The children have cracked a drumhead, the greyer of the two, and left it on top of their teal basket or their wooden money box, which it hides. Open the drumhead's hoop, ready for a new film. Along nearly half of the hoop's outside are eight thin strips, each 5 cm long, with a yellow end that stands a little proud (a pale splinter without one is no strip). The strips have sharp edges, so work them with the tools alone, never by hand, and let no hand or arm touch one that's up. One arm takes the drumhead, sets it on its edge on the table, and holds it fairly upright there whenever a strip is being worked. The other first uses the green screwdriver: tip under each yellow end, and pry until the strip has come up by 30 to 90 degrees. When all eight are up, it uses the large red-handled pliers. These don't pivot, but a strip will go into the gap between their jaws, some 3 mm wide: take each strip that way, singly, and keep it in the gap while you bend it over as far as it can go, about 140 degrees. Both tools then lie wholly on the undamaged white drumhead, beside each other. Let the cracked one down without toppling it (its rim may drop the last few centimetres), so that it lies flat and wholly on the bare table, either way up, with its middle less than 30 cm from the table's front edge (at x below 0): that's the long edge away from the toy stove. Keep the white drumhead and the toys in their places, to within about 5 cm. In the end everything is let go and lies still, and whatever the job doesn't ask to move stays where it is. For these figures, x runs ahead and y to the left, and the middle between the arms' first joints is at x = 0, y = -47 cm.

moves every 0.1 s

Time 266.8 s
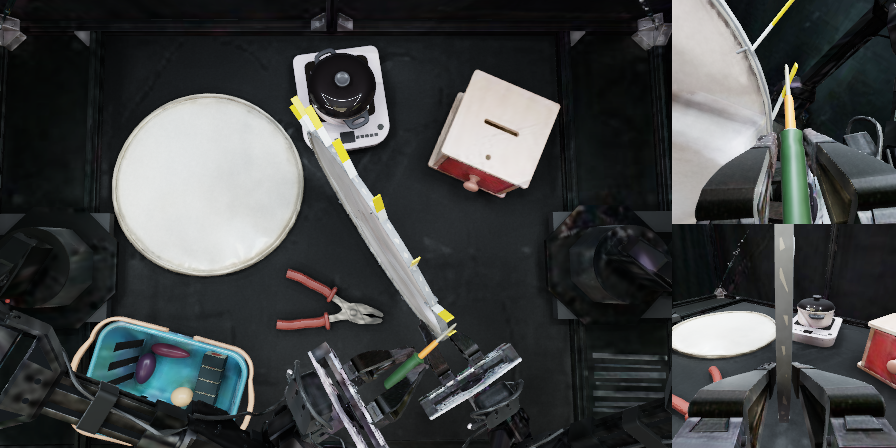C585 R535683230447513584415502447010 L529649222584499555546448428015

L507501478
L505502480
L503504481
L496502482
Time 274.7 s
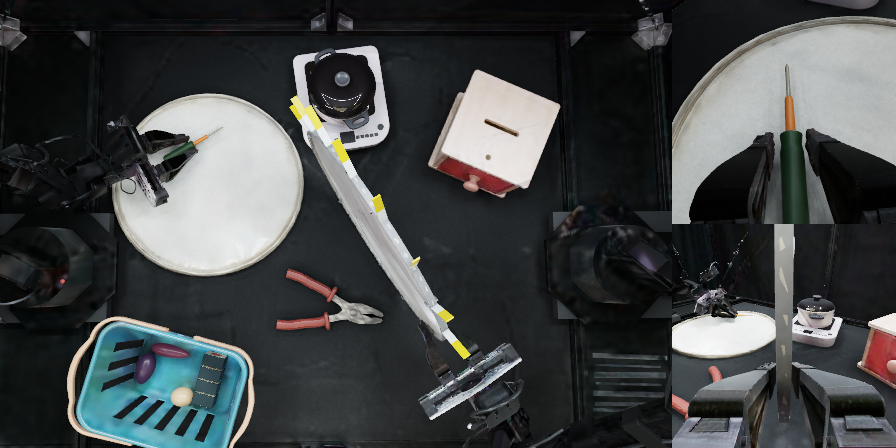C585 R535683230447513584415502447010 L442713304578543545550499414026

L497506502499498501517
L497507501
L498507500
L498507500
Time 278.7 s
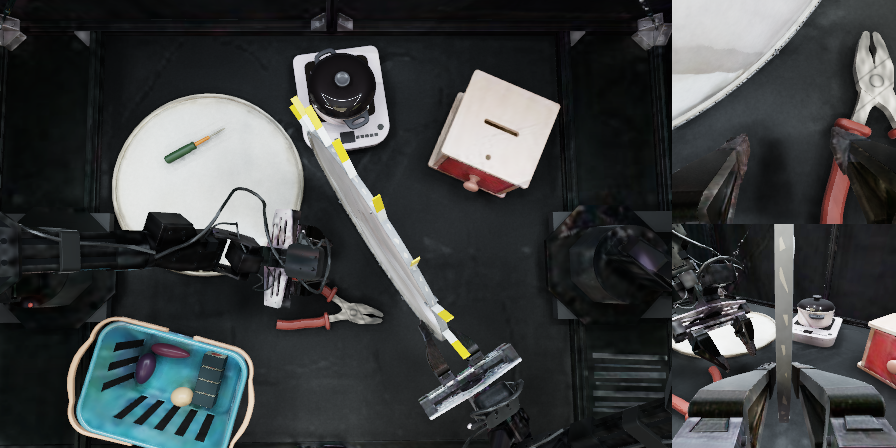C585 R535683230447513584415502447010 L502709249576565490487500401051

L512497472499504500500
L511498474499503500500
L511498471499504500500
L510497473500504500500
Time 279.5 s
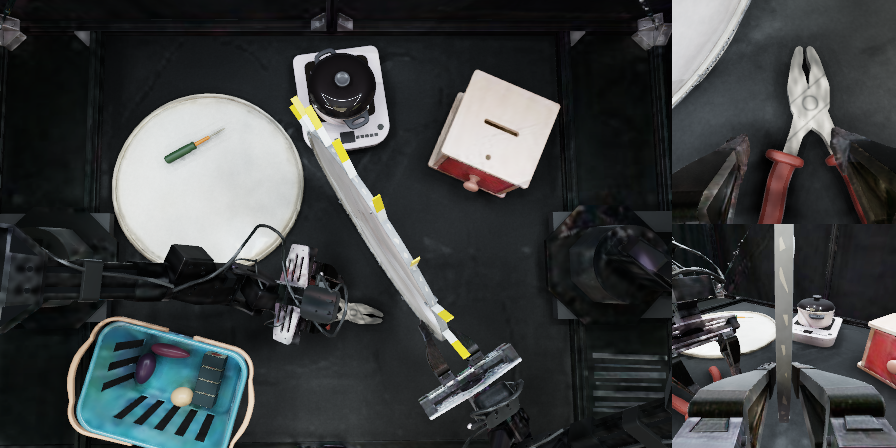C585 R535683230447513584415502447010 L506711235573566484480499402051

L505494489500501499500
L506494489
L506494490500502499500
L506494490
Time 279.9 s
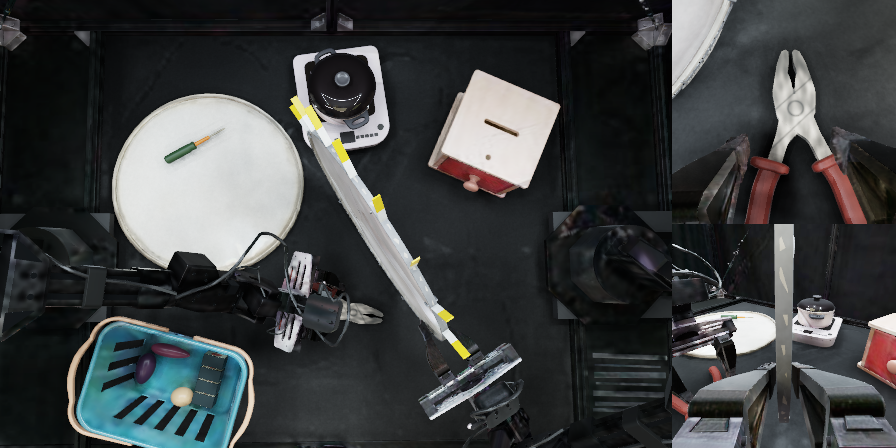C585 R535683230447513584415502447010 L507711232572567483478499402051

L505494492
L504494496
L505492497
L505493498
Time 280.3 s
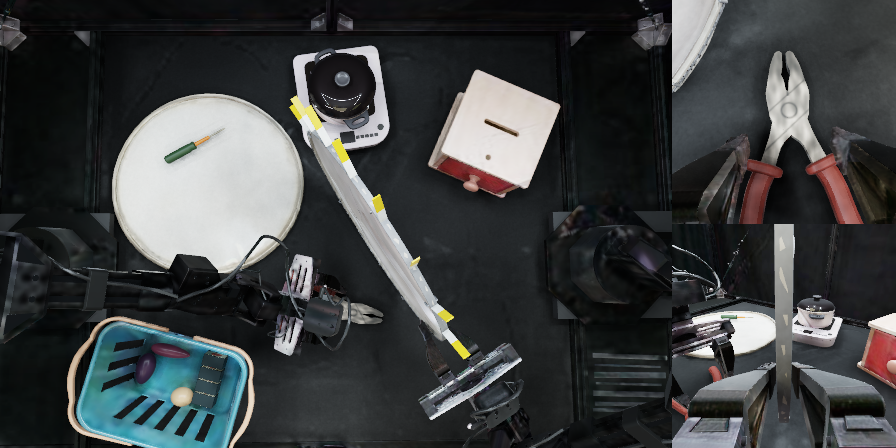C585 R535683230447513584415502447010 L507712231572567483478499403051

L505492498
L505493499
L503494499
L502495498
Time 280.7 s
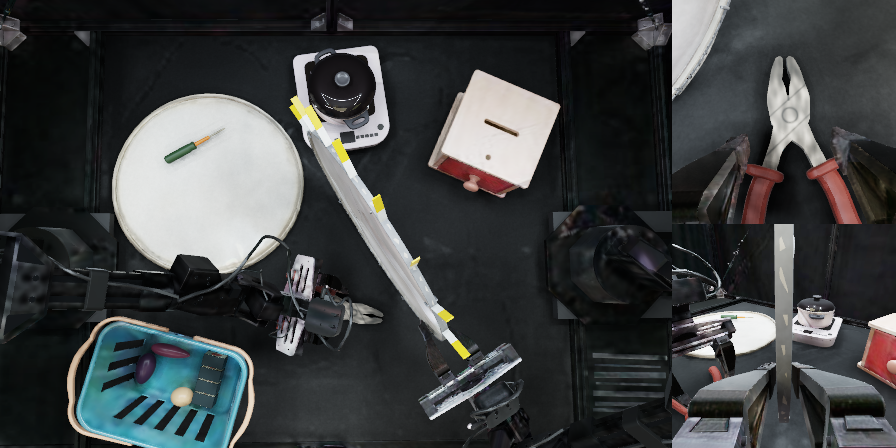C585 R535683230447513584415502447010 L507711231572567483478499403051

L502495498
L501496499
L501496500
L501498500
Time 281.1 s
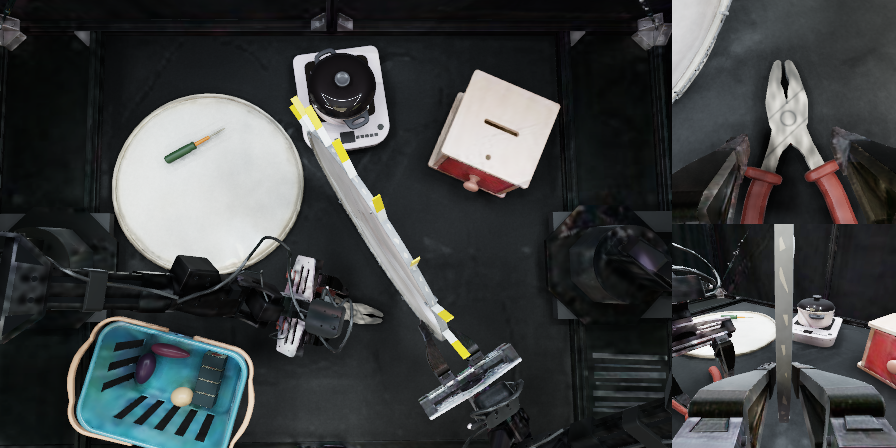C585 R535683230447513584415502447010 L508710230573566483478499403051

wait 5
L502502500
L504504499500499502500
L504506498501499503500
L504510498501499504500
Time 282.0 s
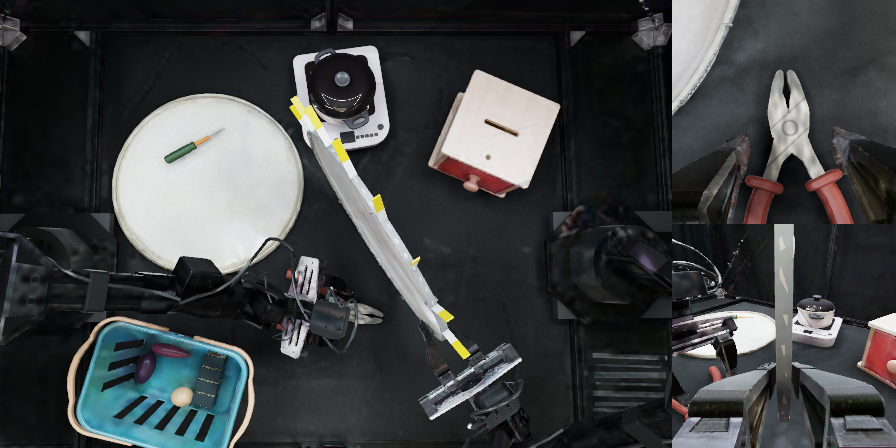C585 R535683230447513584415502447010 L510709230573566484479499402051

L504513498501499505500
L504512498501498505500
L503513499501499504500
L502513498501499504500
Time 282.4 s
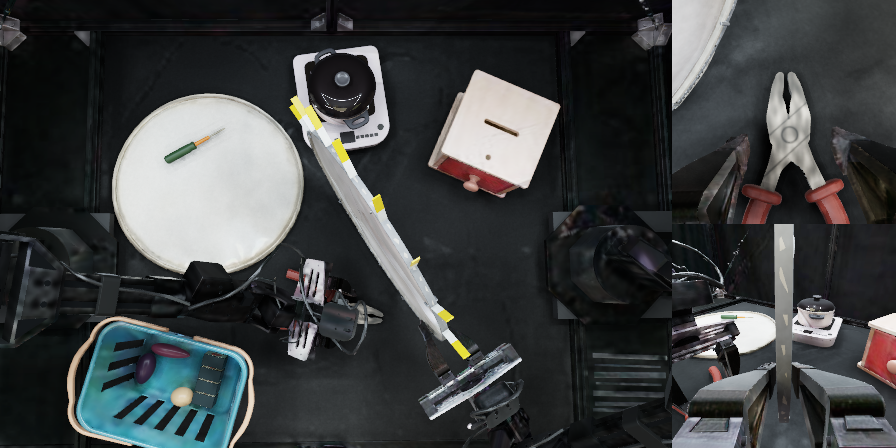C585 R535683230447513584415502447010 L511711230571569485480499402051

L501513499501499503500
L500513499
L498514500
L498513500
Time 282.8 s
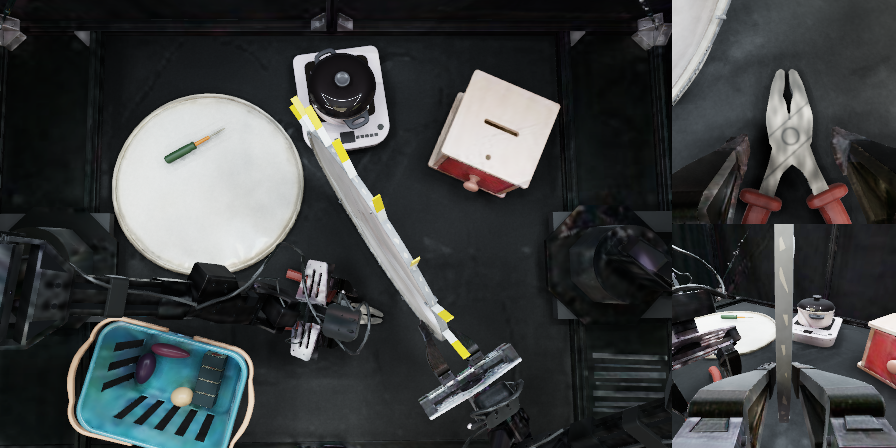C585 R535683230447513584415502447010 L512714230570570486481500402051

L498514500
L498515500
L497515500
L497514500
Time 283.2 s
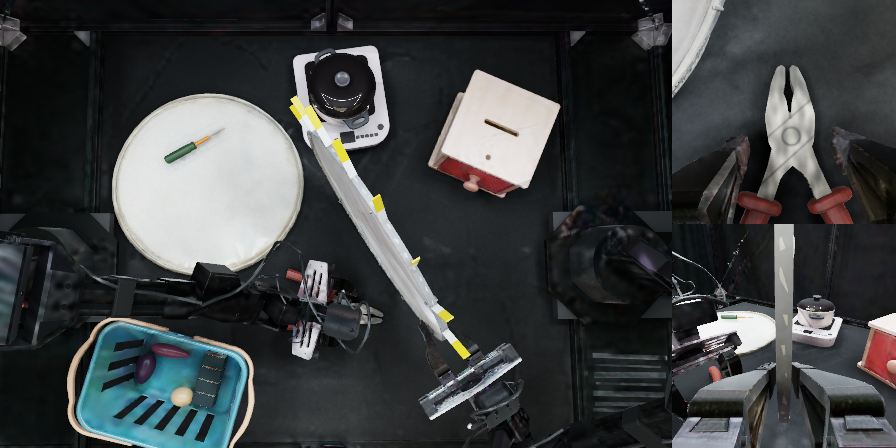C585 R535683230447513584415502447010 L512716230571569486481499402051

L497515500
L496515500
L496514500
L496515500
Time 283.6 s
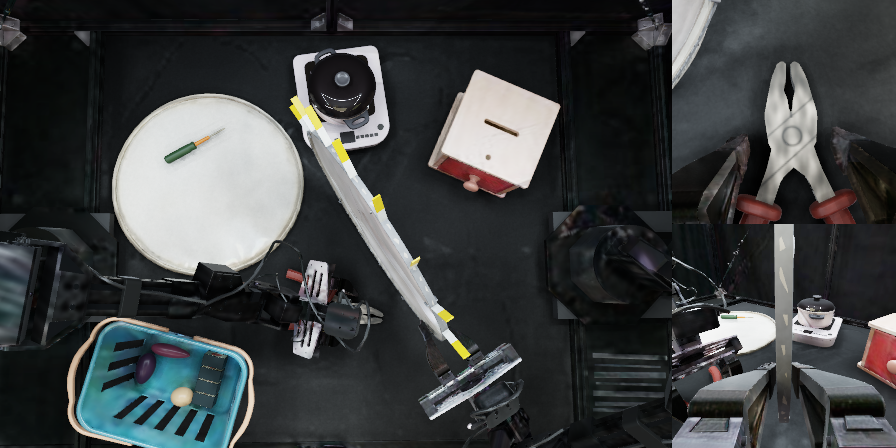C585 R535683230447513584415502447010 L512718230571569486481499402051

L496515501
L496515500
L496516500
L495517500501500503500
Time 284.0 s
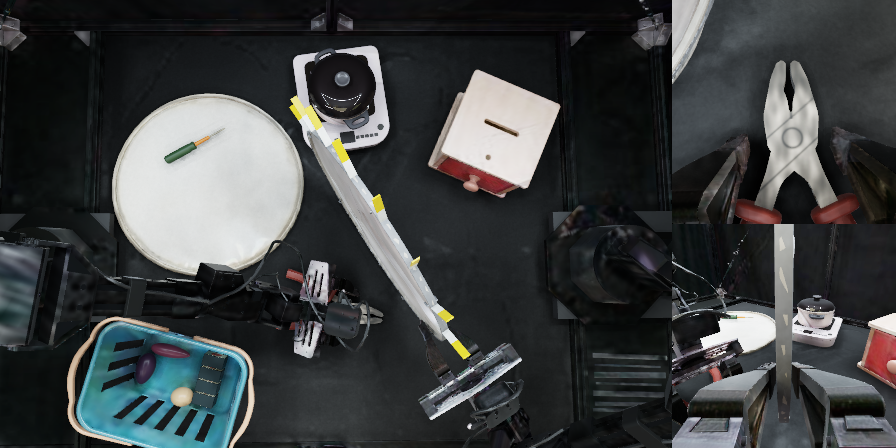C585 R535683230447513584415502447010 L513719229572568486481499402051

L500500500500500500500
L500500500
L499502500
L499502500
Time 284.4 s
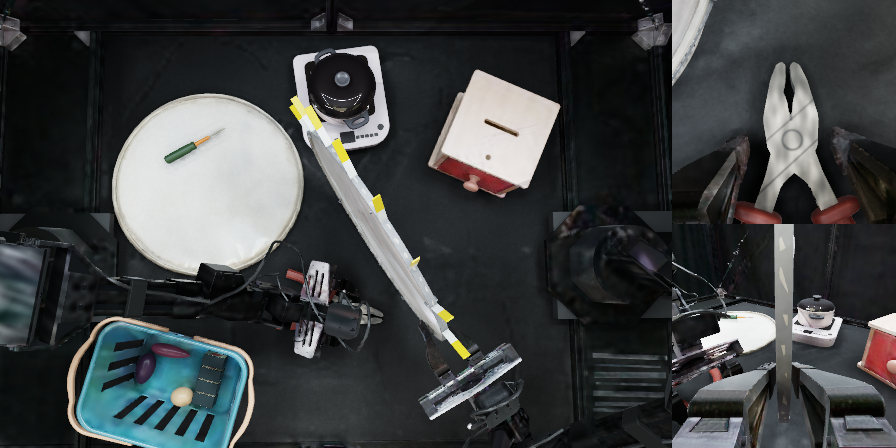C585 R535683230447513584415502447010 L513719229572568486481500402051

hold
L496501501500500503500
L495499501501500504500
L494500502502500505500
L495499502501500504500
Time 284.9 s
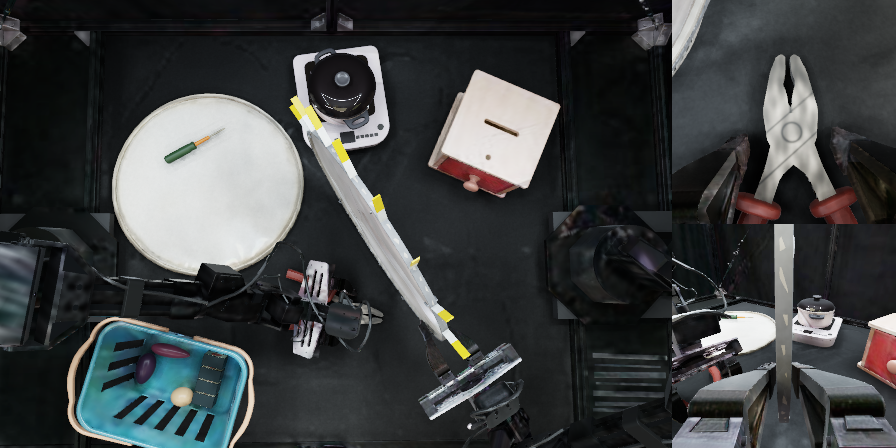C585 R535683230447513584415502447010 L512719230569571486482499402051

L497500501501501502495
L498501500501501501495
L499501501501500500460
L499501501500500500460
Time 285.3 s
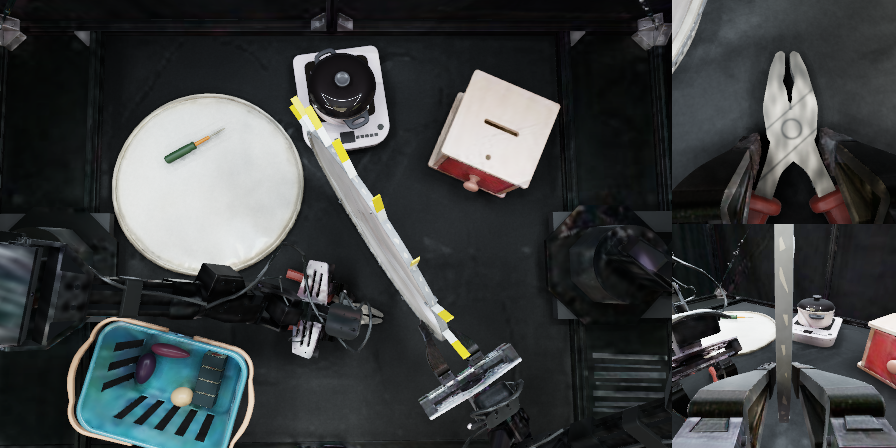C585 R535683230447513584415502447010 L511719230568572486481499402036

L499501500500500500465
L499501499500500500465
L499501500500500500465
L500489501499500496490
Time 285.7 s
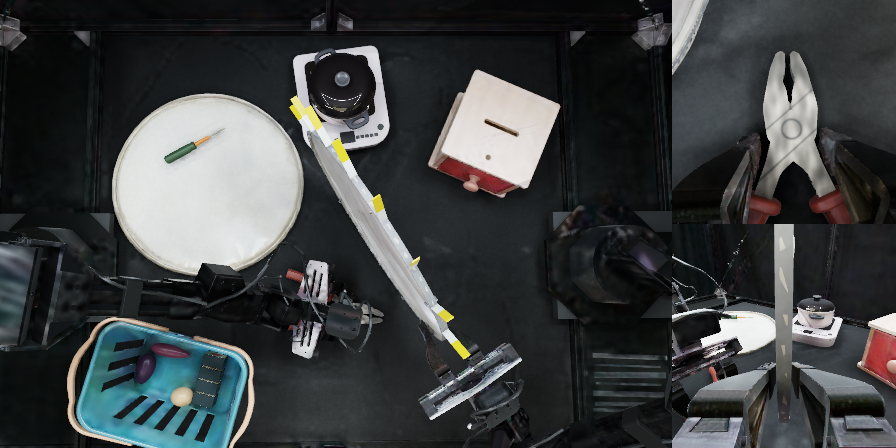C585 R535683230447513584415502447010 L511719230568572486481499402036

L501476502498500491490
L499466510497500487490
L497461516497501485490
L489461533499501483490
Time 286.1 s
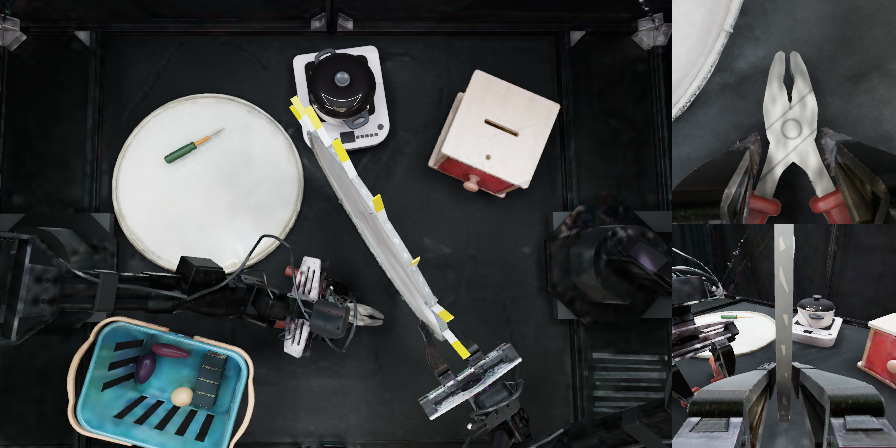C585 R535683230447513584415502447010 L511709231578561483478500402036

L483461544500502481490
L482460544501501479490
L485458537502501477490
L490458522504499477490
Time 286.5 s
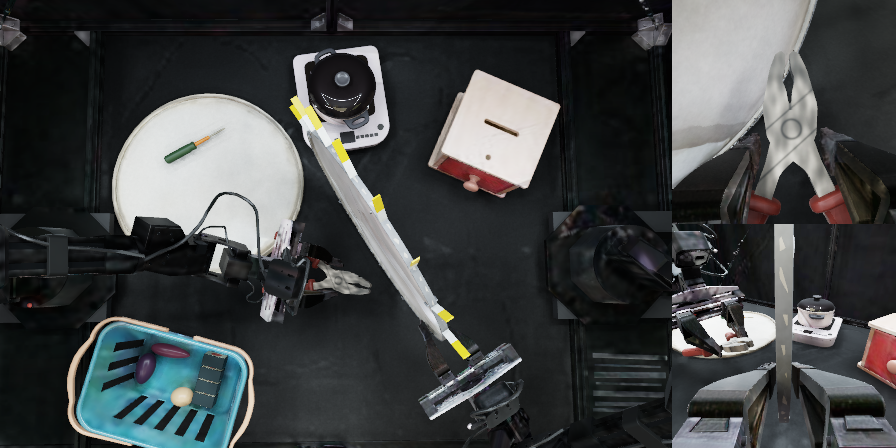C585 R535683230447513584415502447010 L505694245590539482478508403036

L495457512505497478490
L501457499505494479490
L505457490505492480490
L510459478505490481490
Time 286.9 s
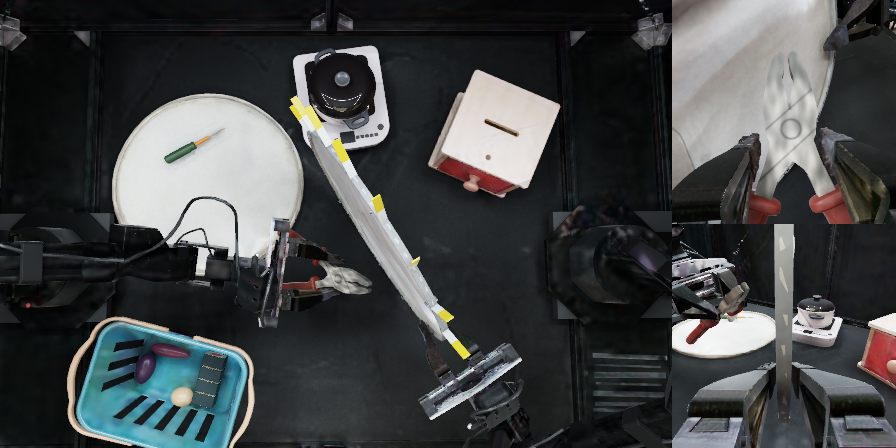C585 R535683230447513584415502447010 L506679244598516491487522403036

L514460472505487483490
L519459467506484484490
L522462464506482487490
L523468464506480491490
